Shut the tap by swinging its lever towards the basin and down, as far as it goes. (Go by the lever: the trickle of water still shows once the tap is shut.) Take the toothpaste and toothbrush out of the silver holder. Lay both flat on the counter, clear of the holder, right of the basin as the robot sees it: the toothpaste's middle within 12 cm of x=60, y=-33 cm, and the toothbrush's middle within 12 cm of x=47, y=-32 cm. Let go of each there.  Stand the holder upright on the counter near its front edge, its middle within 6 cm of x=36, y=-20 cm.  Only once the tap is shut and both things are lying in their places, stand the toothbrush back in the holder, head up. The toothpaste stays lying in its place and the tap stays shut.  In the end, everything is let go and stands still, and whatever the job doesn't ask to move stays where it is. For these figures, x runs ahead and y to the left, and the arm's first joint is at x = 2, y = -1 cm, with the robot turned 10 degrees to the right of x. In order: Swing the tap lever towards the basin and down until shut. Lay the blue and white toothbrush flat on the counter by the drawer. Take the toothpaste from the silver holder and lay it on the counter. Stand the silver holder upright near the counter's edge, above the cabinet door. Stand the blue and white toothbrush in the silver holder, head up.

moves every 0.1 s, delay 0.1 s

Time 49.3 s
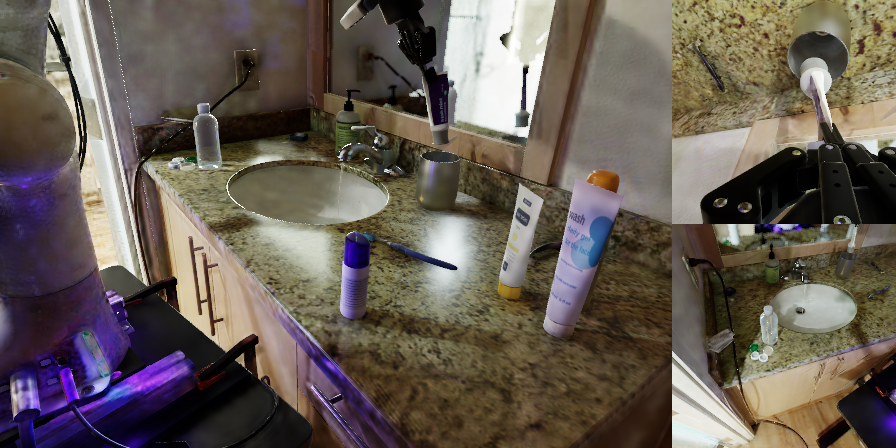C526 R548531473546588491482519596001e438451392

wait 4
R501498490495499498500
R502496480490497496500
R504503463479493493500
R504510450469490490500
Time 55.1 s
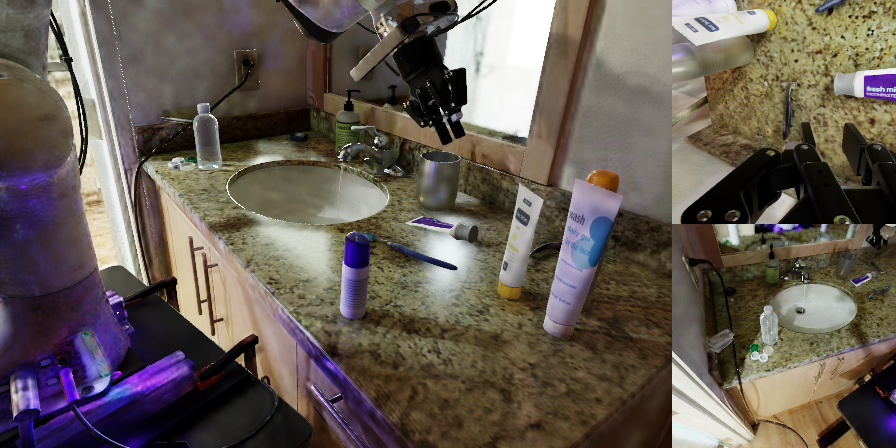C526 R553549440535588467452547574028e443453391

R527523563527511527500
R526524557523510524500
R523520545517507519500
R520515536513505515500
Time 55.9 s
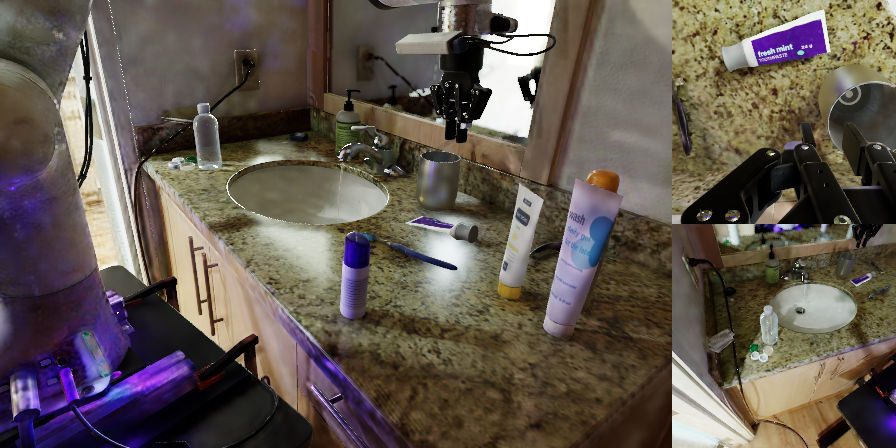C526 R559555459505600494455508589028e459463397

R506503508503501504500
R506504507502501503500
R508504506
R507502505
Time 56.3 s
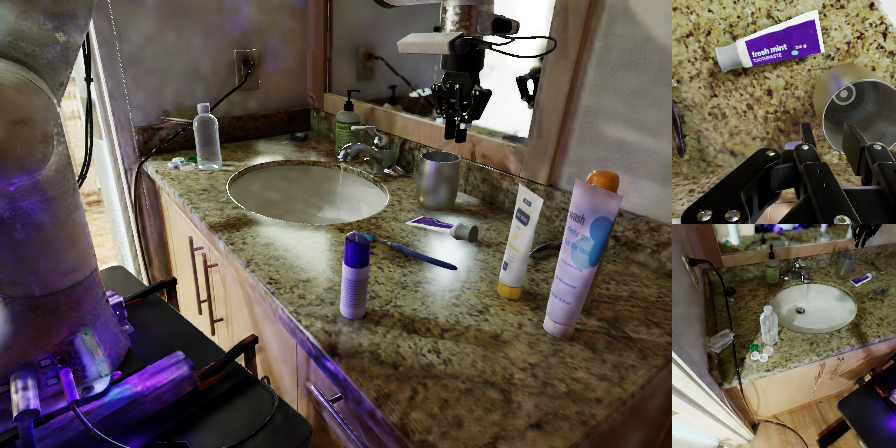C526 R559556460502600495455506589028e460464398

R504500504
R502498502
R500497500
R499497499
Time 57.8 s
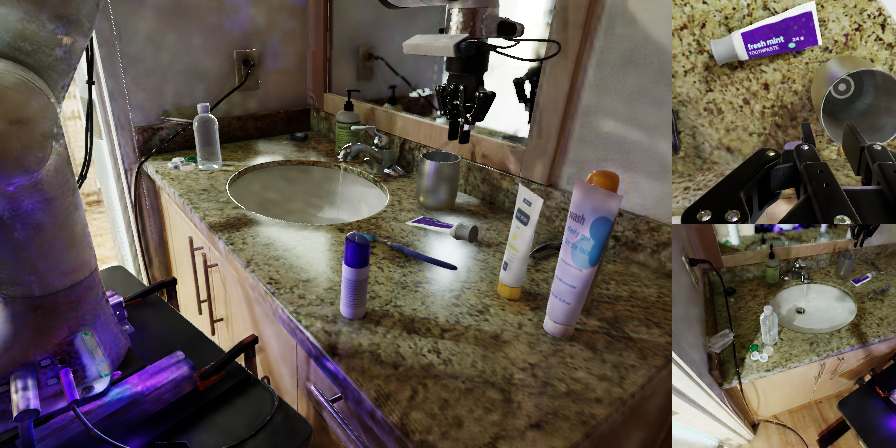C526 R561557461502600496455505589028e462466398

R499498499
hold
hold
hold
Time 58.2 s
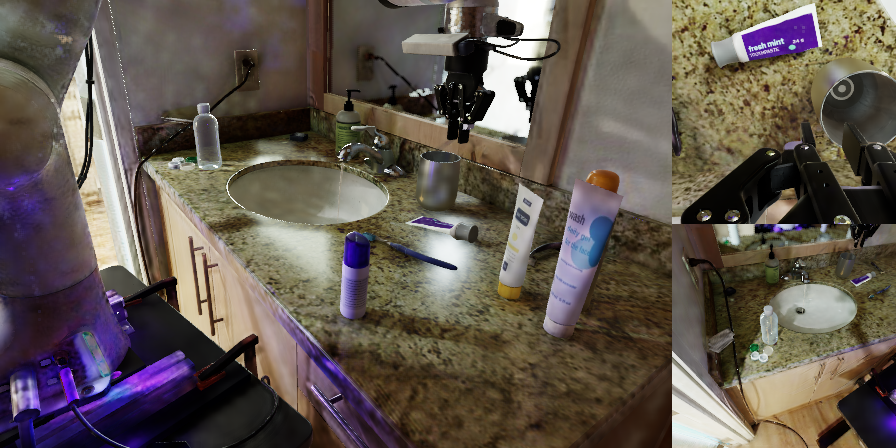C526 R560556461502600496455505589028e461466398

hold
hold
R500512500
R499524500
R500534501
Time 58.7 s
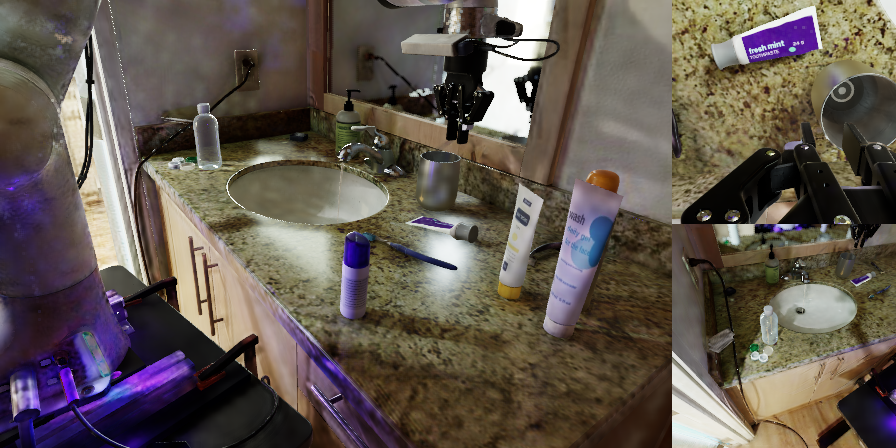C526 R559558460501600495455505589028e461466398

R502540501
R505539502
R507536502
R508525503
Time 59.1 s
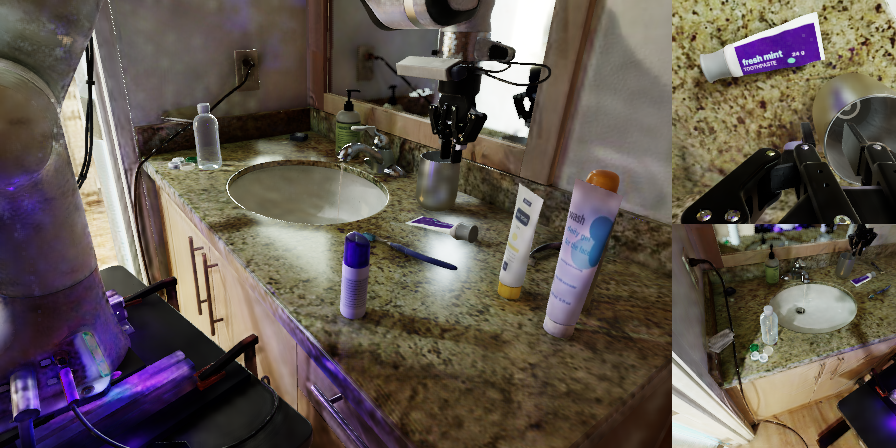C526 R558568460500600495455505589028e462466398

R509515504
R509507505
R508504505
R508503505501500498472
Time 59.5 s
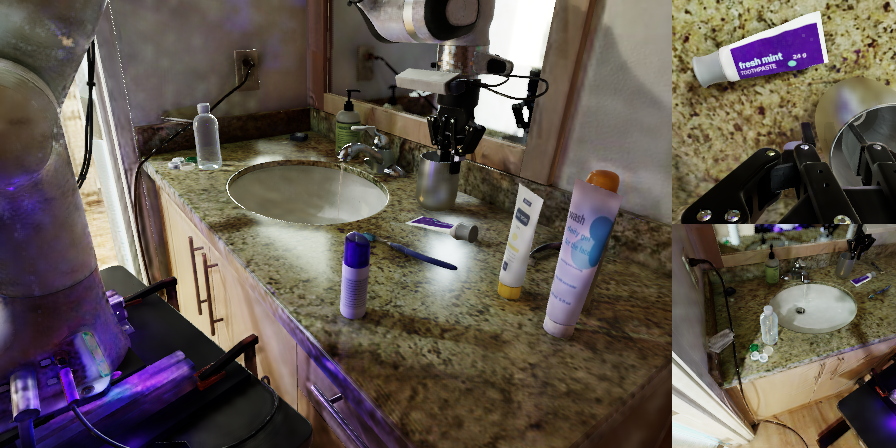C526 R558571460500600495455505589028e463467399

R508504504501500498472
R507504504501500499476
R505504503500500499486
R504504502500500500495
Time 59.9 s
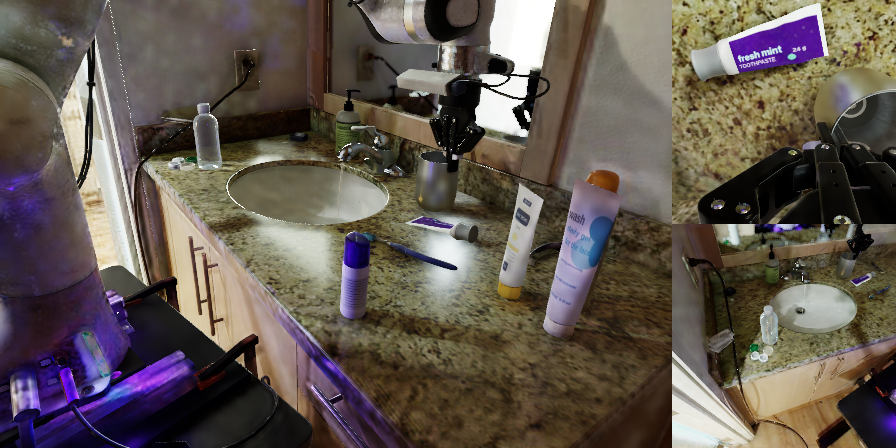C526 R559571460502600496455504589005e463468399

R503504502
R503504502
R503504502
R503504502
R503504501
R502504501
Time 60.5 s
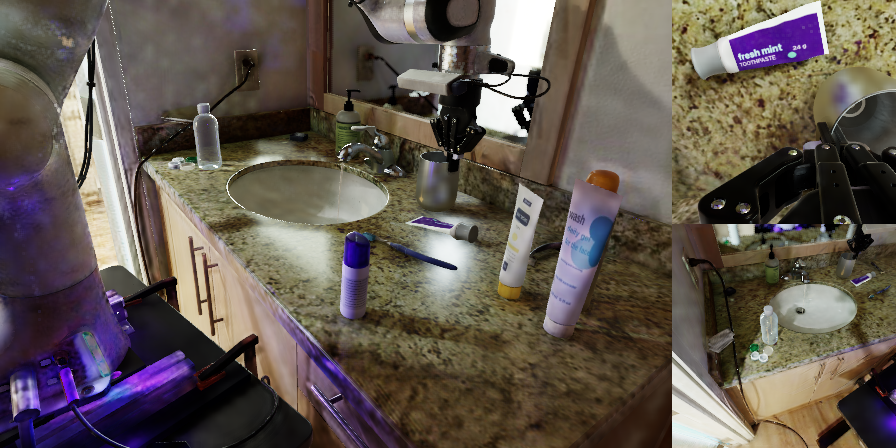C526 R560571460502600496455504589005e463468399

R501504501
R498495499
R495486496
R488467489
R480448483
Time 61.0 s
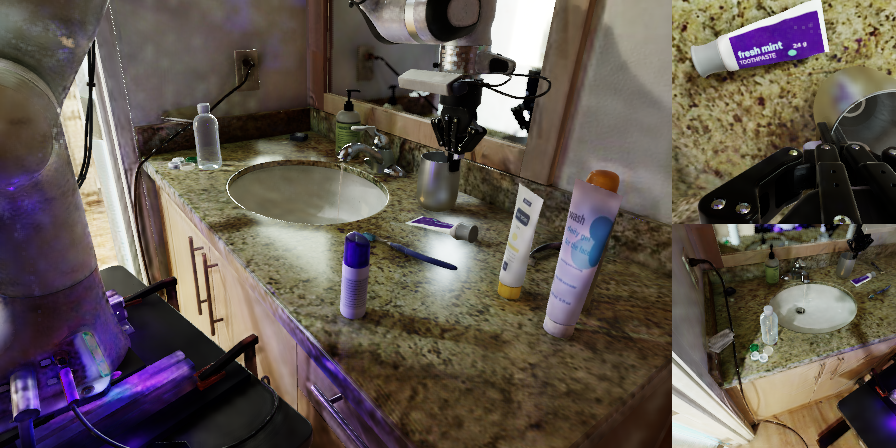C526 R560571460502600496455504589005e462466398

R461442468500485501496
R442442454499472501496
R426453442499462502496
R416464435499458502496
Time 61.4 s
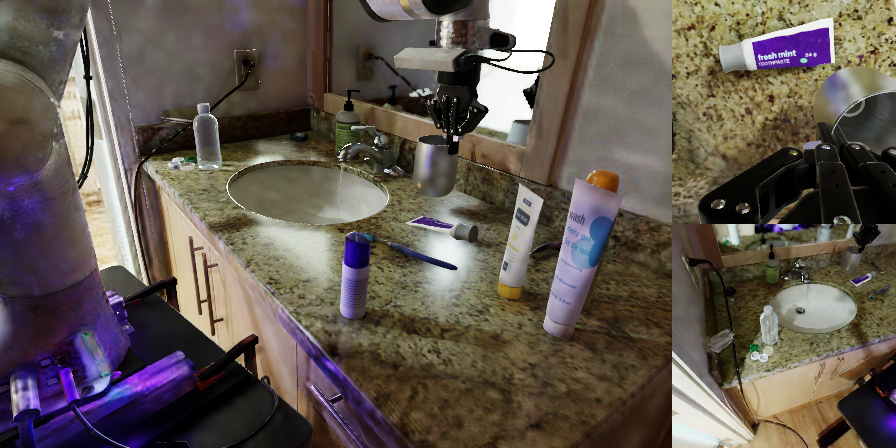C526 R554558453504600496437506578005e454459393

R413477433500456502496
R413488434502455500496
R414499436502455500496
R415507436502455499496
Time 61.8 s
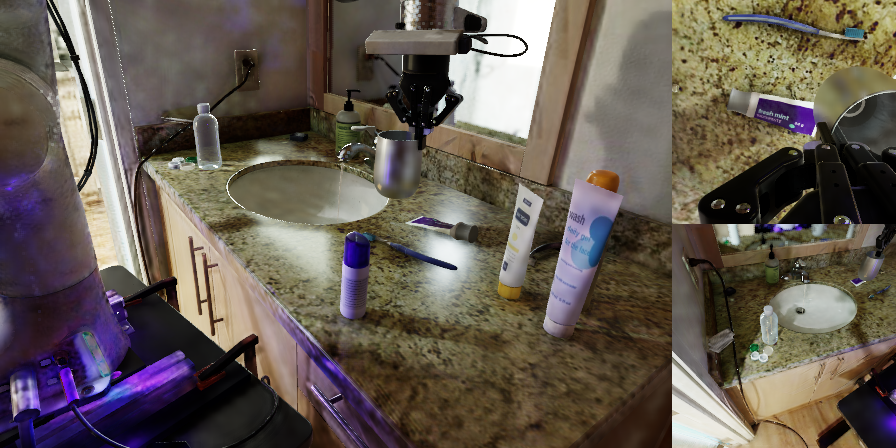C526 R534555436502600496409504542005e435448381

R418511438502456499496
R422512441503458498496
R432510450503463498496
R441508459503468498496
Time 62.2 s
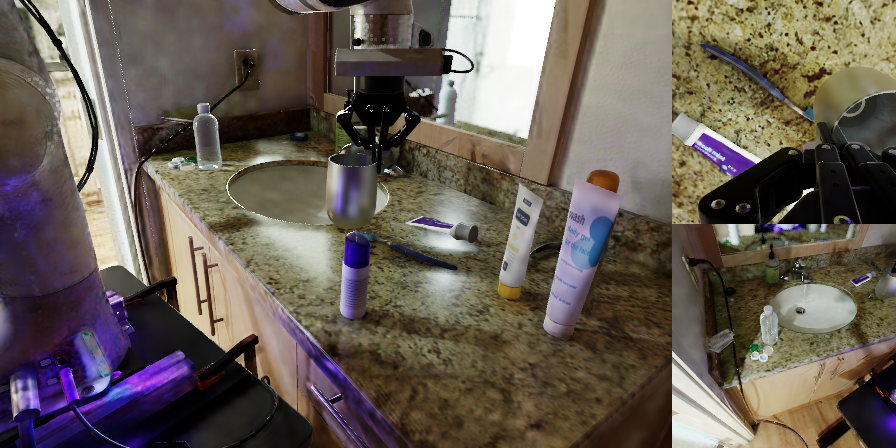C526 R515561420502600497400502500005e419445371

R455509472503478497496
R467512482503486497496
R478516489502492497496
R485519494502495498496
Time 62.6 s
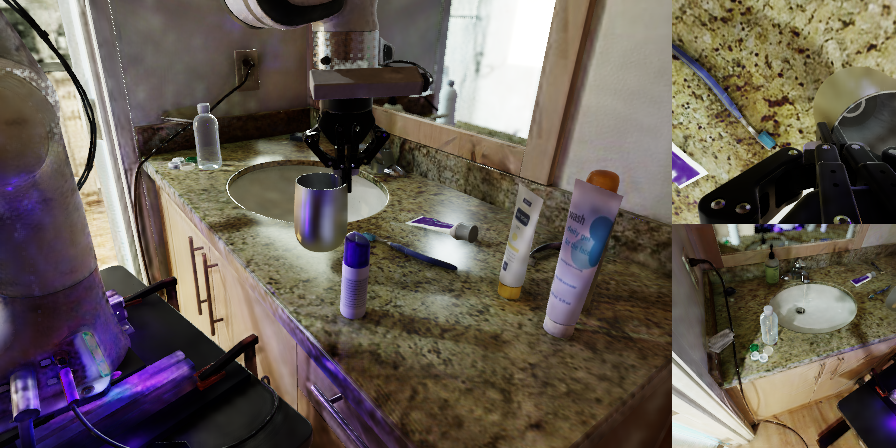C526 R506566413503600500402503482005e410444365

R489518496501497498496
R492517497
R494511498
R495505498
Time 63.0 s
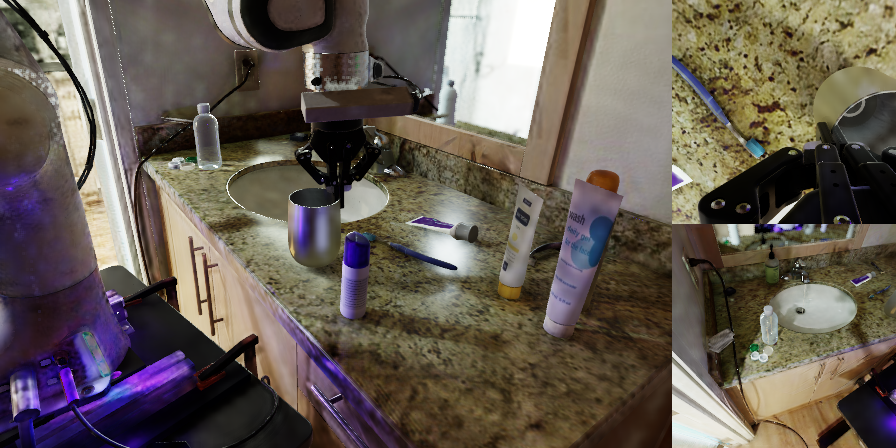C526 R504571413504600500402504481005e411444365

R496501498
R496500498
R496500497500498499526
R496500497500498499526
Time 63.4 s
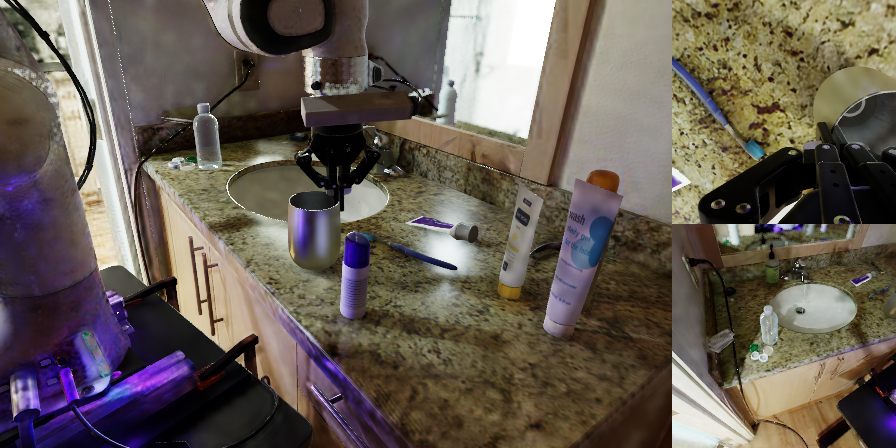C526 R504571413504600500402504481007e411444366

R496500497500499499523
R496499497500499499514
R497498498
R497497498
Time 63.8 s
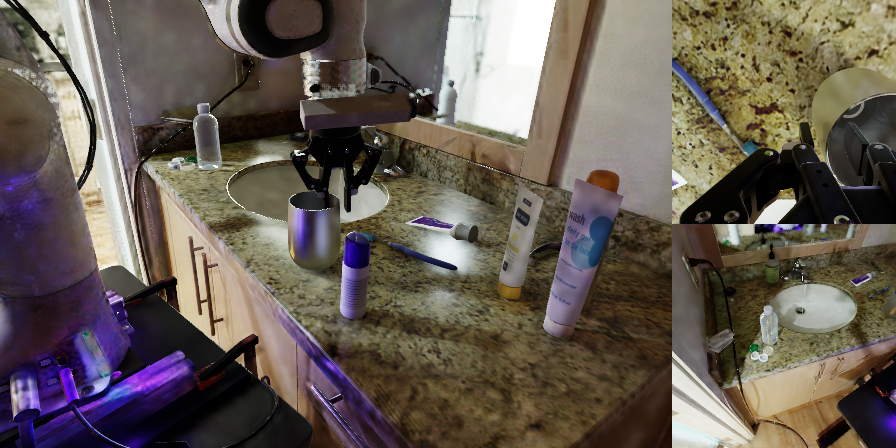C526 R503572413504600501402504480031e411444365

R498496498
R499497499
R500498499
hold
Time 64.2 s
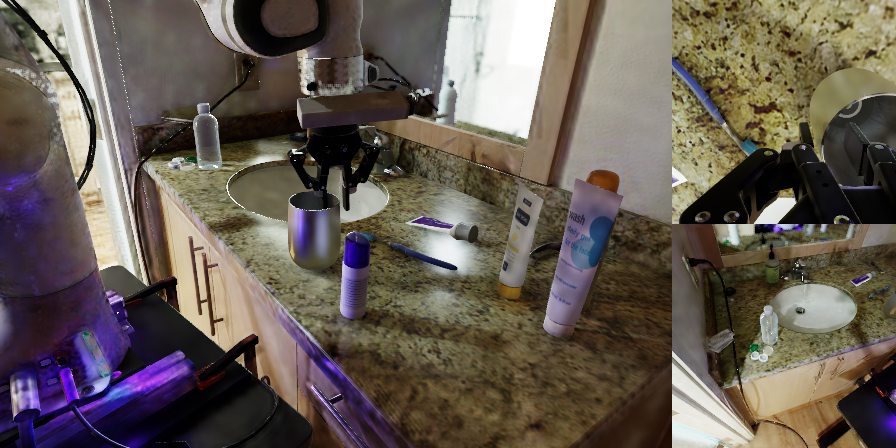C526 R503571412505600501402505479031e409445365

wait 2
R500492500
R500482500
R501460500
R501441501
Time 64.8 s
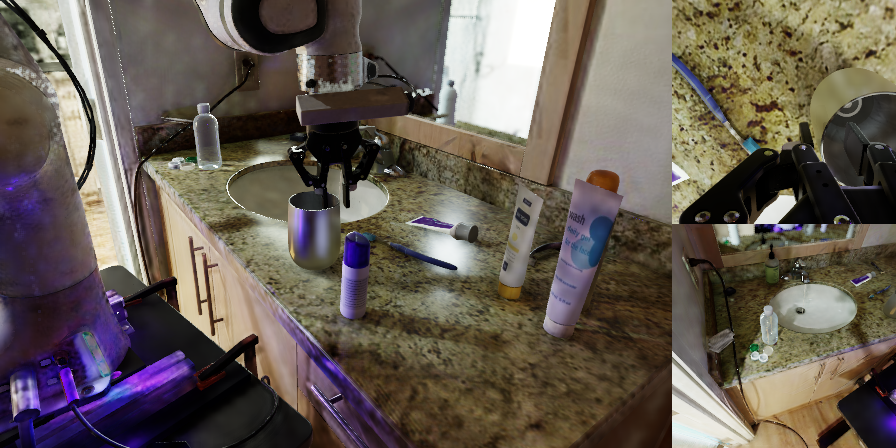C526 R503568412505600501402506479031e407445363

R516441515493492498500
R529450528486482494500
R537482539478474492500
R541512544474470492500
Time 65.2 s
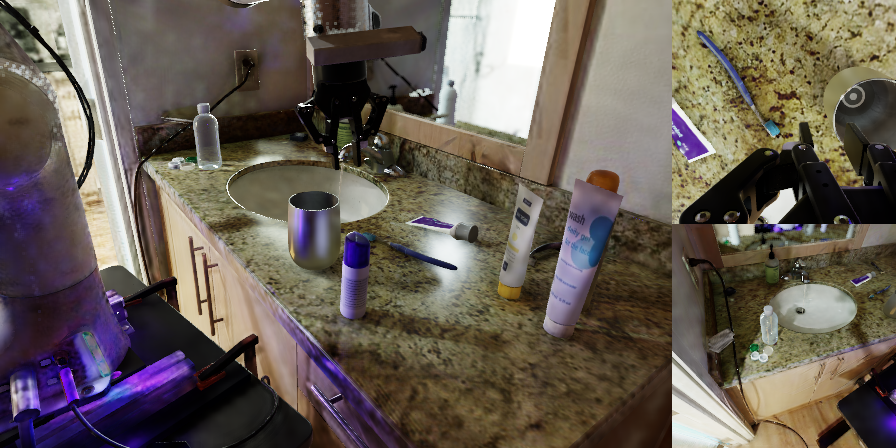C526 R509551416515599493407511465031e406445364

R538545540473471493500
R535567536475473493500
R530570532480478494500
R525566528484481495500
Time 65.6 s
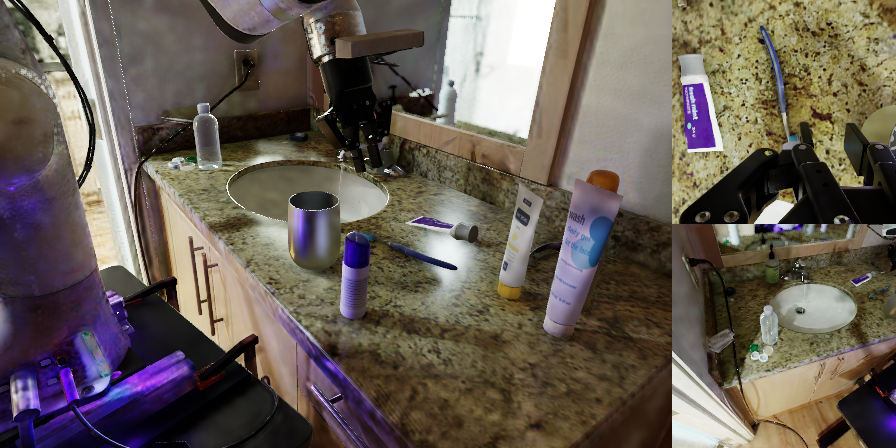C526 R518564424530591472424506435031e419445374

R520549524489487497500
R517535521493491498500
R513520517496495498500
R509511514
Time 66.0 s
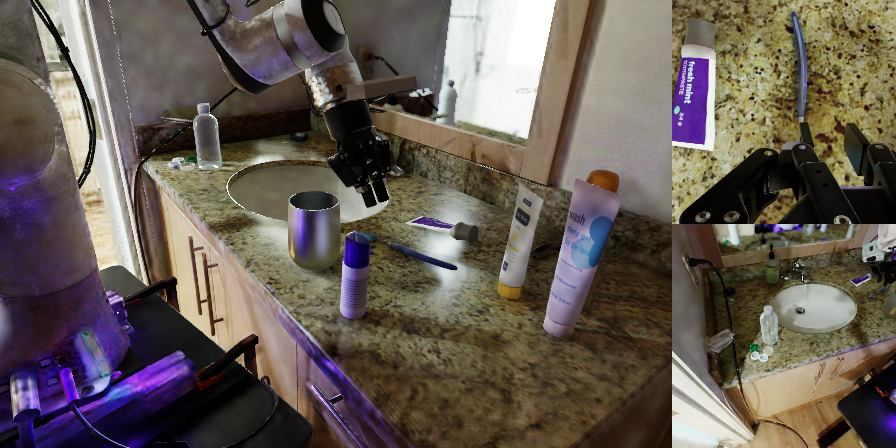C526 R522576427537587467434499425031e430447382

R506506512
R504505511
R503505510
R502505509
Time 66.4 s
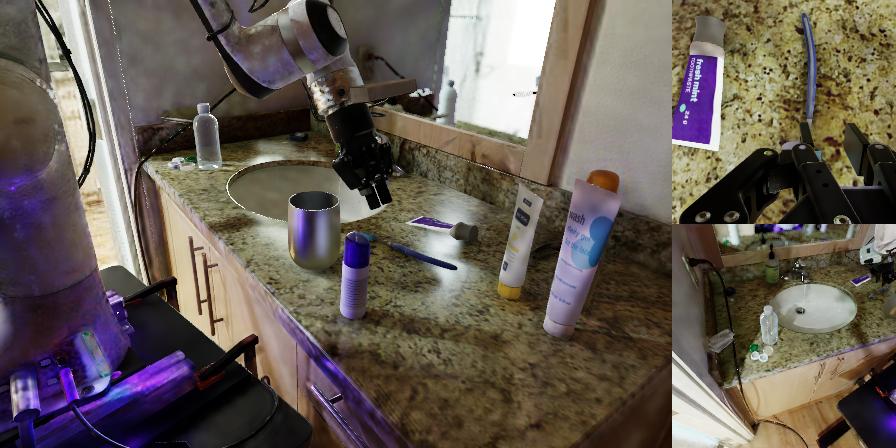C526 R523576428538586466434500424031e433448383

R502506508
R502505505
R502503503
hold
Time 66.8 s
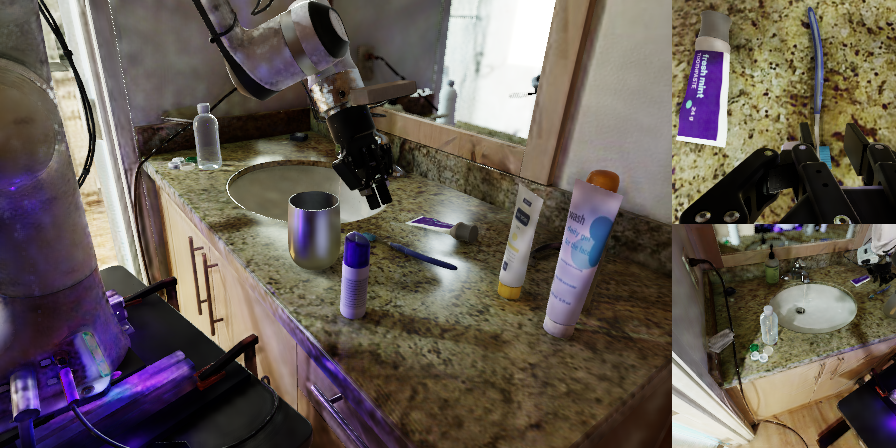C526 R523578430538586467434500425031e434448384

hold
R499498499
R499498498
R499499498
R499499498
R499499498
R499499498
R499499498
R499499498
R499499498
R499499498
R499499498
R499499498
R499499498
R499499498
R502506495
R506513491500499500500
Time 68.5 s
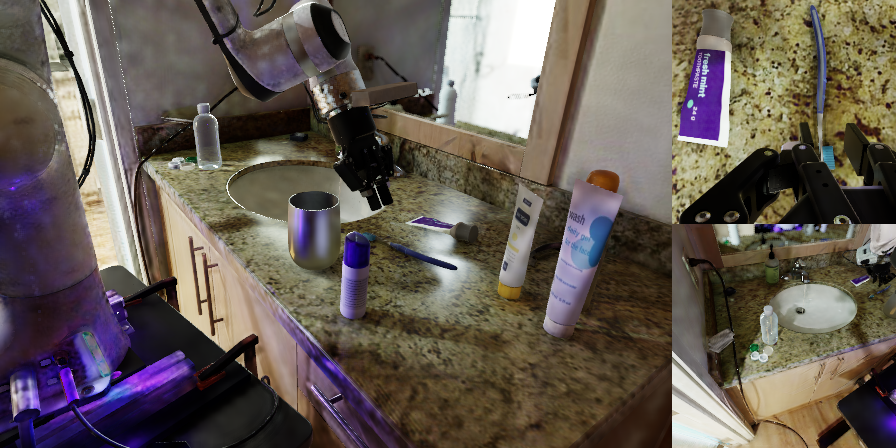C526 R524578431538586467434500425031e435448385

R511524488501498501500
R515534486502497501500
R514540491502498501500
R511542496
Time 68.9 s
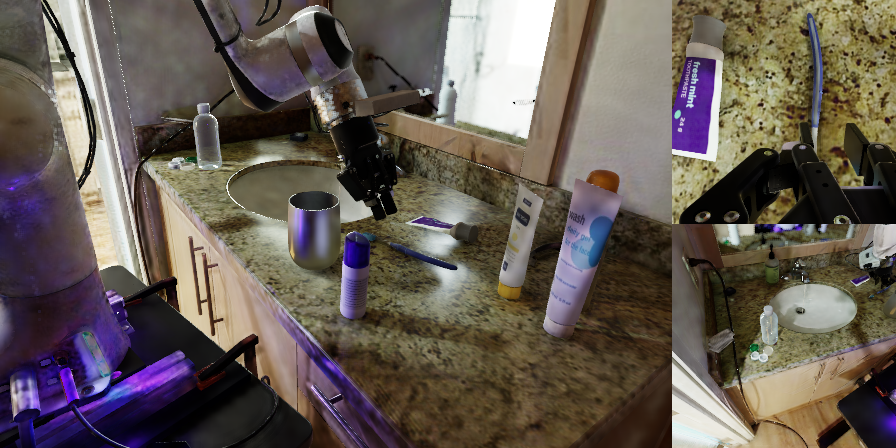C526 R526583425540585467436500423031e437449385

R507538502
R506533506
R507523507
R508515508
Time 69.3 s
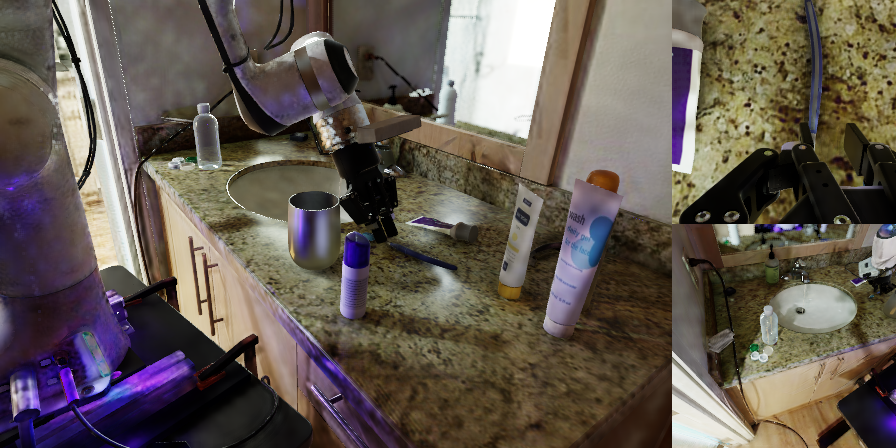C526 R526591424539586466436499423031e442451387

R508510507
R508508507
R508508507502499501470
R508508507502499501470
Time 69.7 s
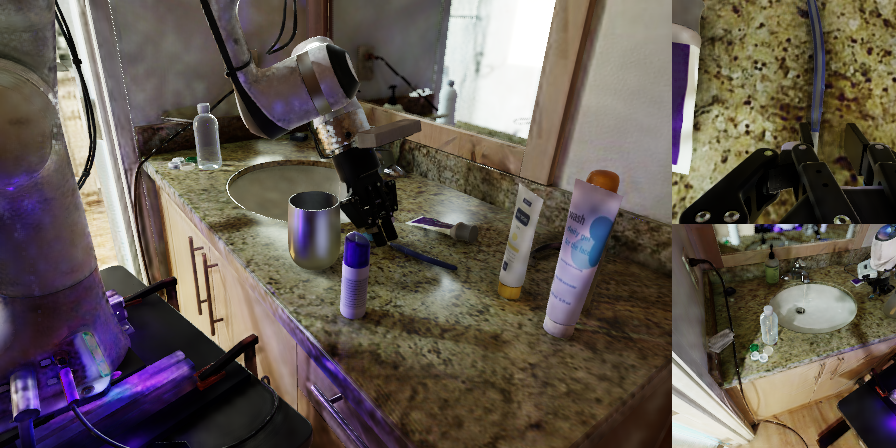C526 R526592424539586467436500423027e444452388

R507508505501500501473
R505506503501500501484
R503504502500500501494
R499504501500499501495
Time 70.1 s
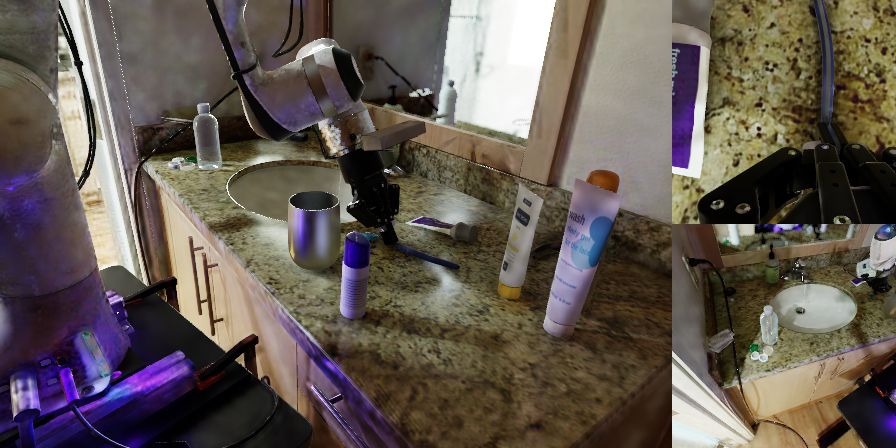C526 R529593426539586468436501423005e445453389

R498504500500499501495
R497504500500499501495
R497504500
R497504500
R497494500
R497484500
R494460499502500503495
R490437497505501505495
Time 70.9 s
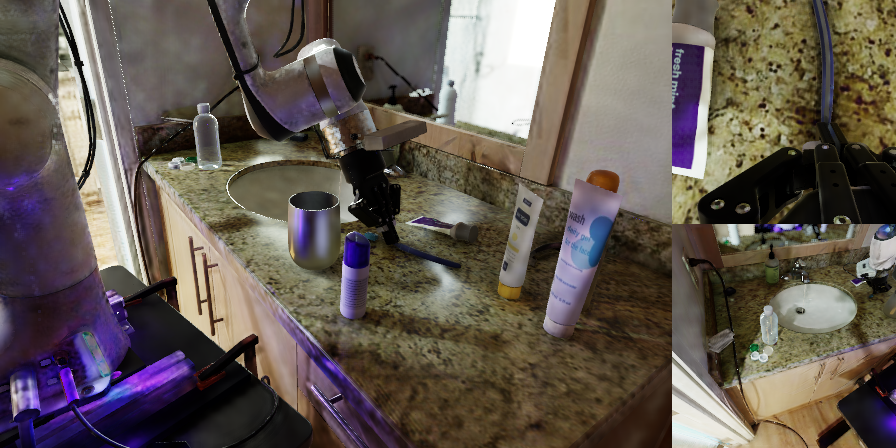C526 R529592426538587469436500423005e443452387

R481420493512503512495
R479428489512502511495
R468427482516503516495
R467447481512502513495
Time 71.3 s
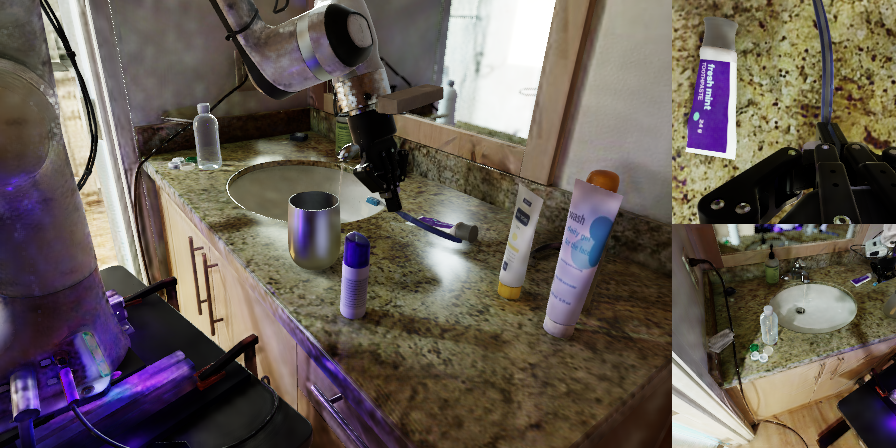C526 R528574427527594480433503426005e433447380

R459441481517502519495
R453433482522503524495
R447422484528503528495
R445412487532503529495
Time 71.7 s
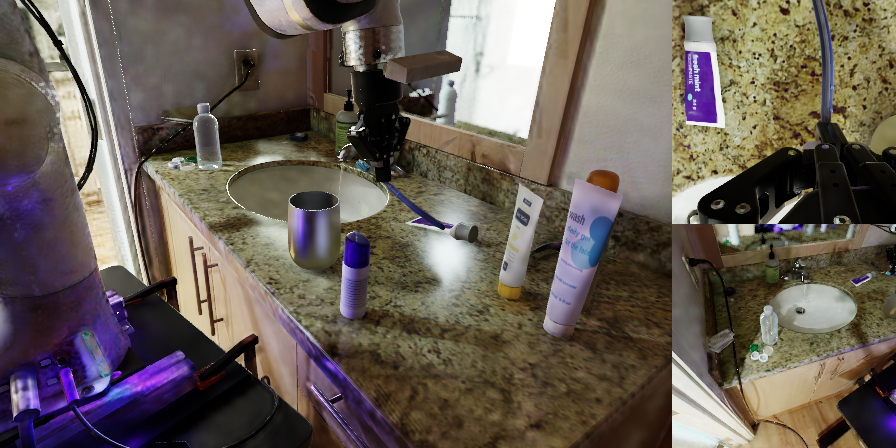C526 R520558421505600498428503431005e420445371

R444408492534502530495
R443407496535502531495
R445422499536501530495
R447437501536501530495
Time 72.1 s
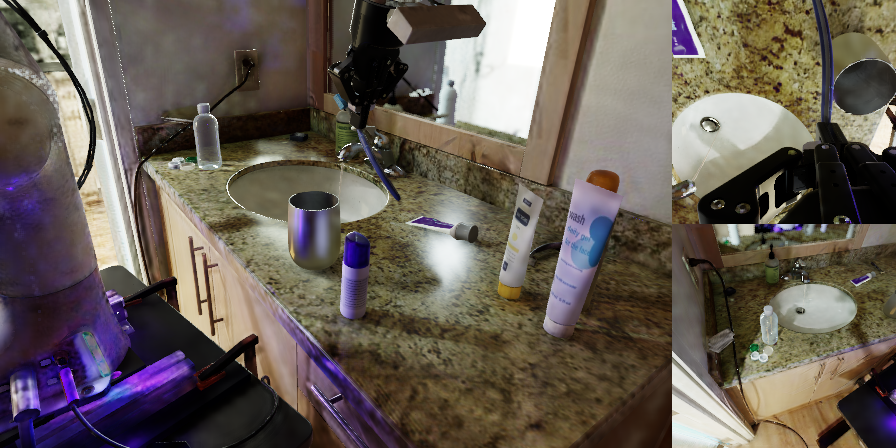C526 R507534416478592531422502438005e411445361

R453465503532501527495
R458487504529500524495
R466498507523499518495
R471502508518498514495
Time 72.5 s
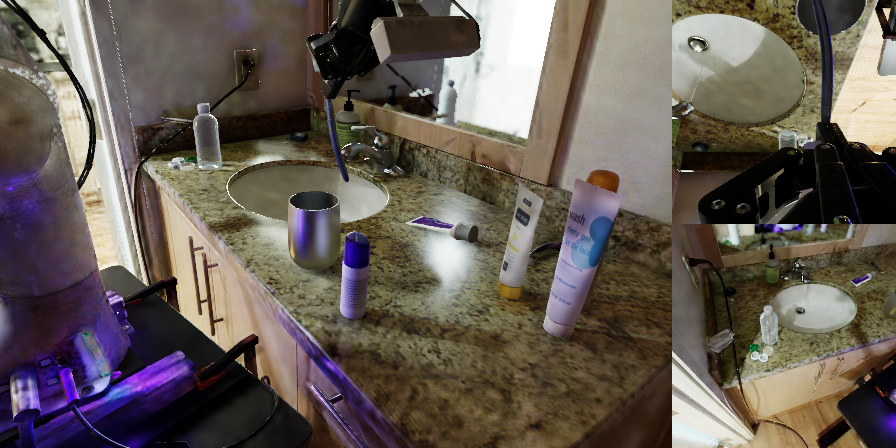C526 R498529413460573556418499442005e411445357

R478497510513497509495
R482491511510496505495
R485486511508496502495
R486484511508496501495
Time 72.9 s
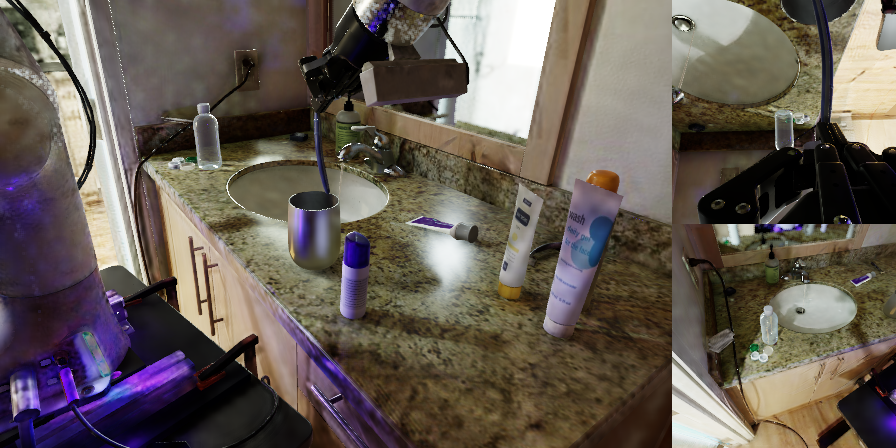C526 R496532413456567559418497443005e414445358

R486484511507497501495
R486484511507497501495
R488486508506497501495
R491489505504498500495
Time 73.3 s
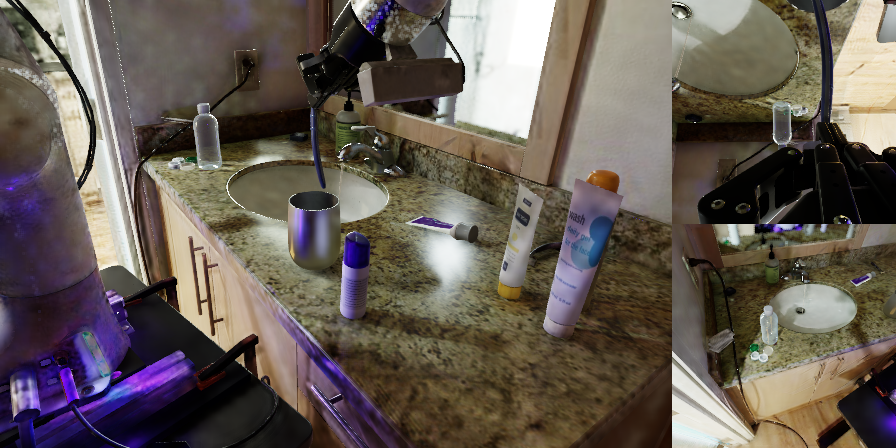C526 R493530415454564561419499441005e413445357

R495494502
R497497501
hold
R499502500
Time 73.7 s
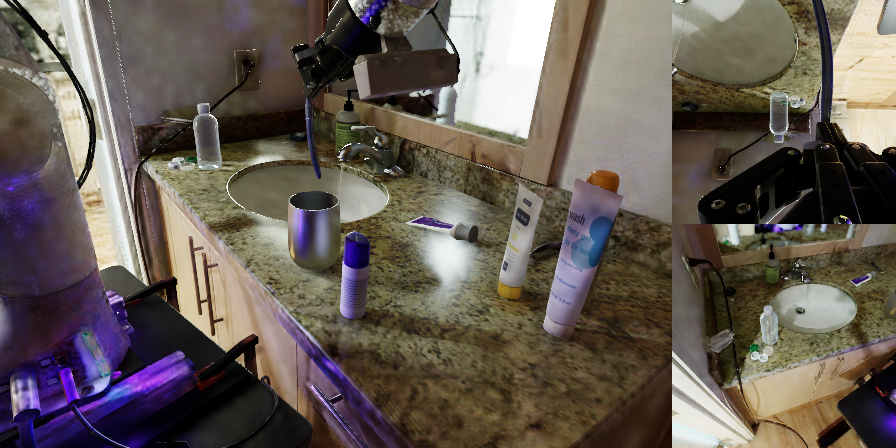C526 R492527416454563562420501440005e412445357

R500502500
R501502500
R502501500
R502501500
R502501500
R502501500
R502501500
R502501500
R502501500
R502501500
R502501500
R502501500
R502501500
R501509501
R499517501
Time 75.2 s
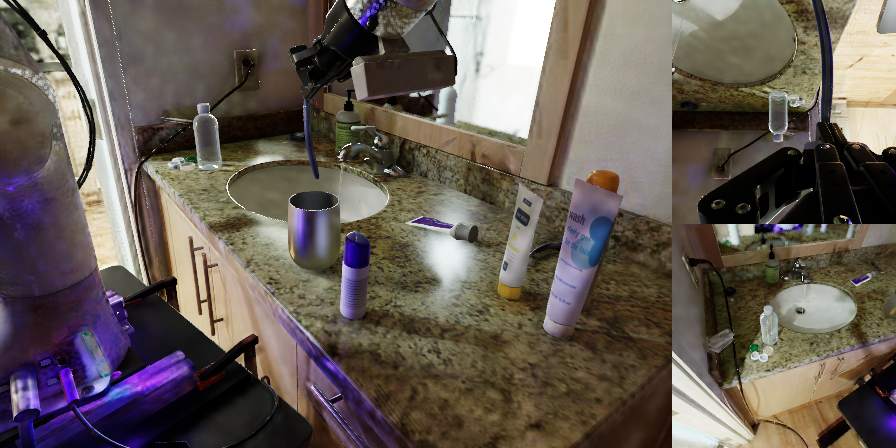C526 R492528416454563562420500440005e412445357

R497527502
R496534502
R496545503
R496552504
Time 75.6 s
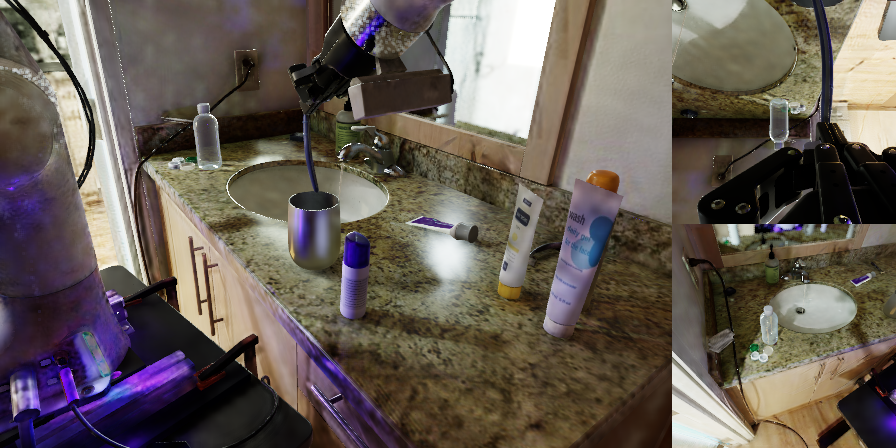C526 R491536416454563562420500441005e415445358

R495555504
R495555504
R496546503
R498538502
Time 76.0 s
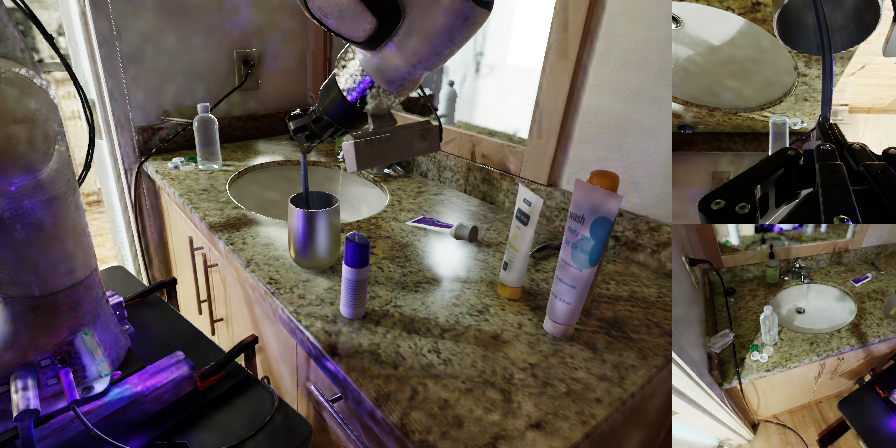C526 R490552417454563562419499441005e420445361

R499529502
R499523501
R499515501
R499508500
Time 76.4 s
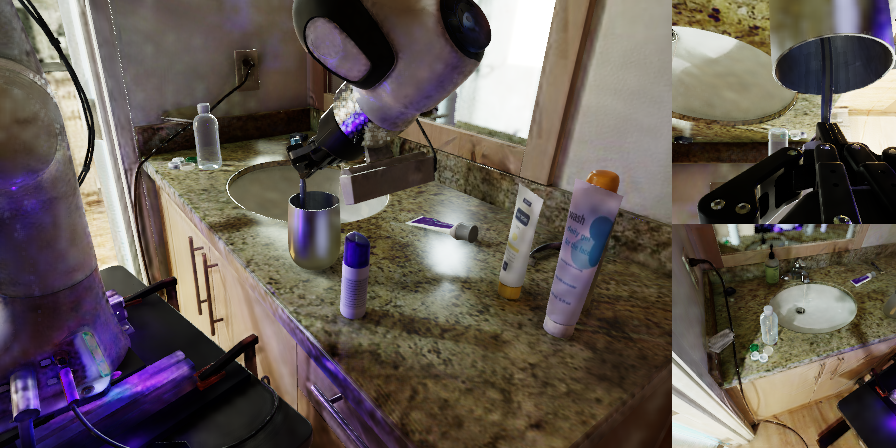C526 R490560418453563562420499441005e425445364

R500504500501500499527
R500501500501500499527
R499501500501500499525
R499501500501499499515
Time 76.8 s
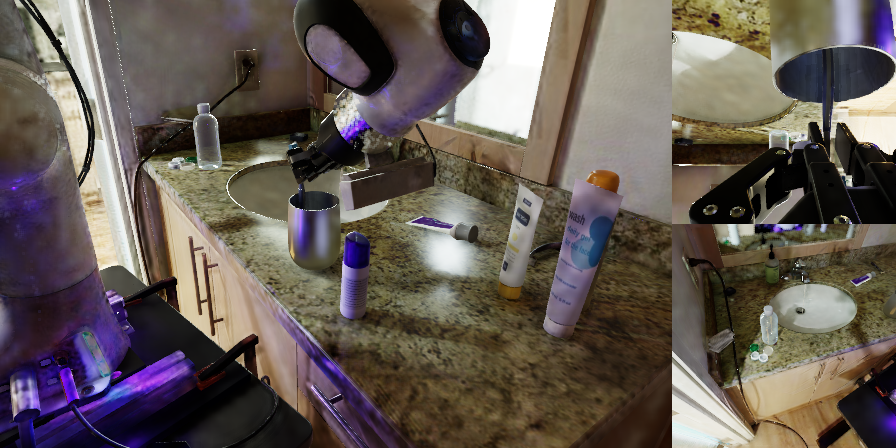C526 R490560418454563562420499441027e426445364

R499501500500499499505
hold
hold
R503496495
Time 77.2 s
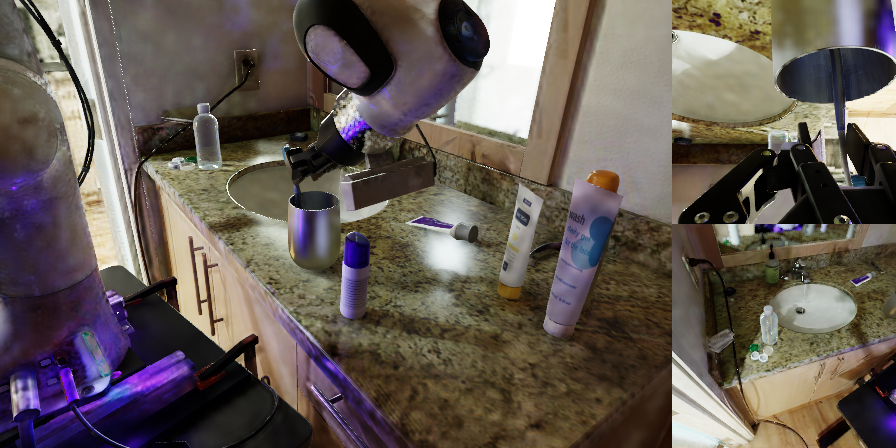C526 R490560418454563562420500440032e426445364

R506490490
R514479479500500500540
R521469470500500500540
R522464465500499501540
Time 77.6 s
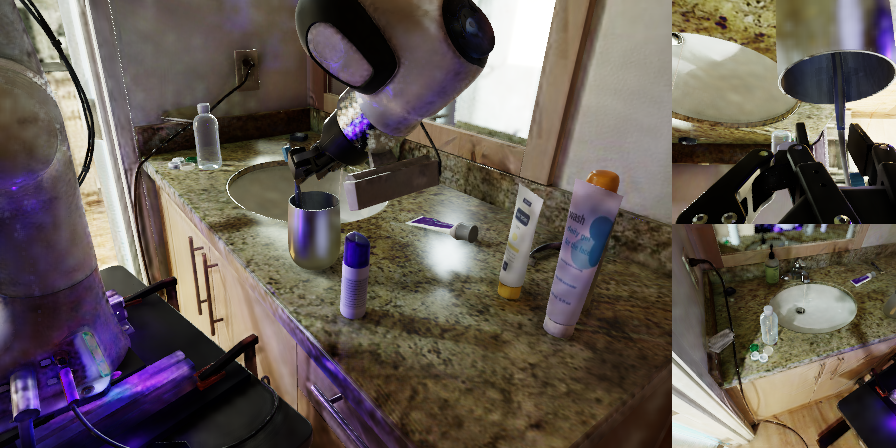C526 R493558415456563563419501441046e426445364

R520463464499498502540
R514469470499498502534
R509476476498497503525
R503485484498497503515
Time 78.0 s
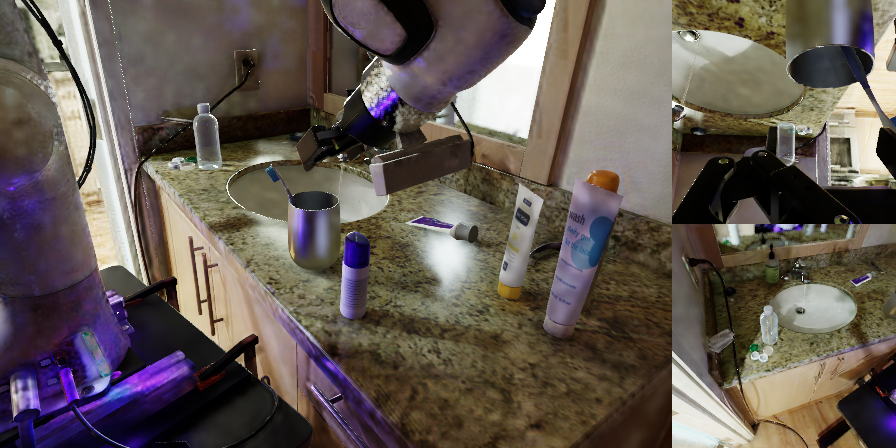C526 R500549408457563565419504442084e426445363

R500491488497497503505
R498495490497498504500
R497496491497498504500
R497496491497498504500
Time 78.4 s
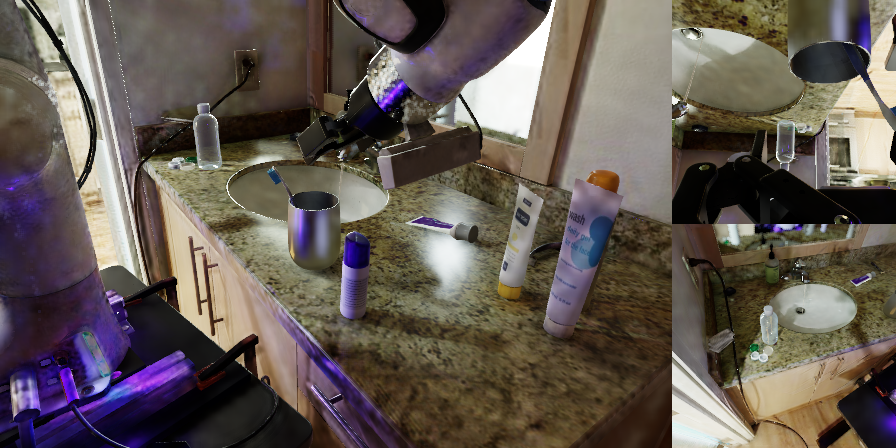C526 R500548407457563565419504442089e426445362

R497496491497498504500
R499496492497499503500
R500497495498499502500
R500499498
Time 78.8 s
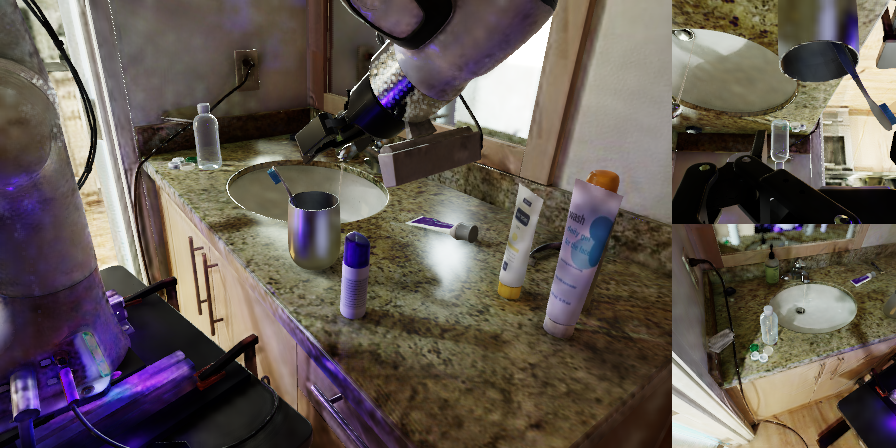C526 R500547405454563563420501440089e426445363

hold
hold
hold
hold
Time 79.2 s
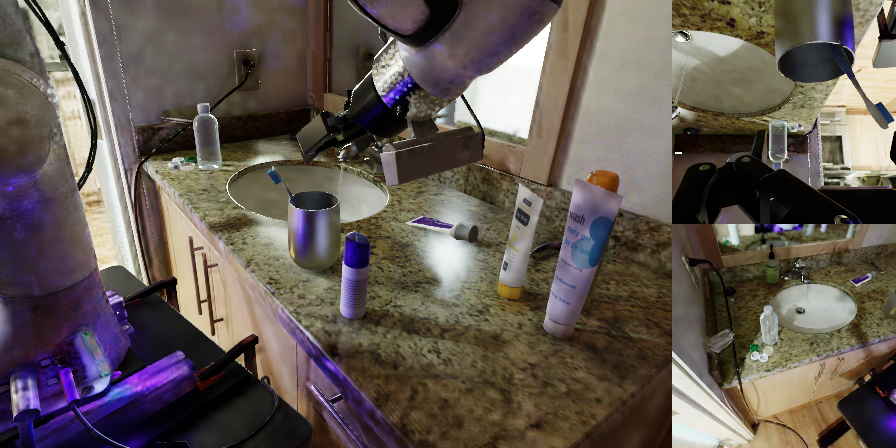C526 R499547405453563562420500440089e427445363

hold
hold
hold
hold
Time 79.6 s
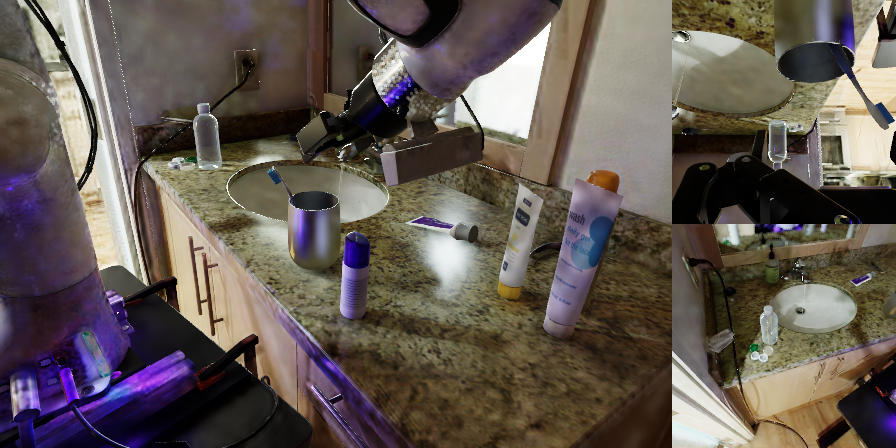C526 R499547405453563562420500440089e427445363

hold
hold
hold
hold
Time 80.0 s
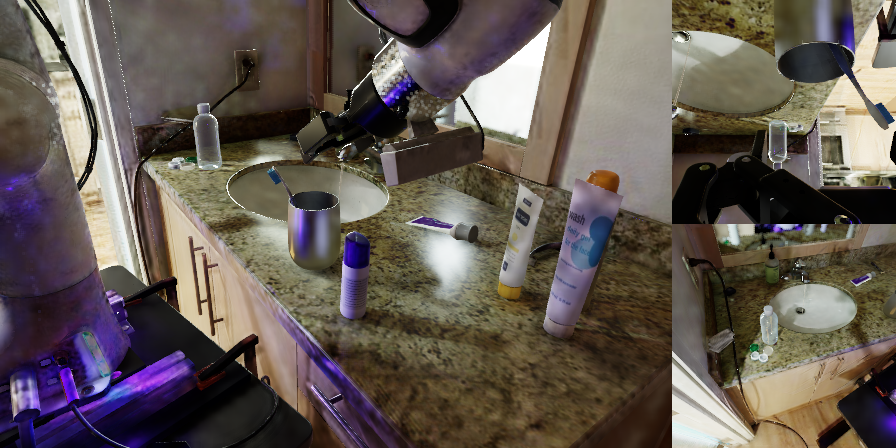C526 R499547405453563562420500440089e427445363

hold
hold
hold
hold
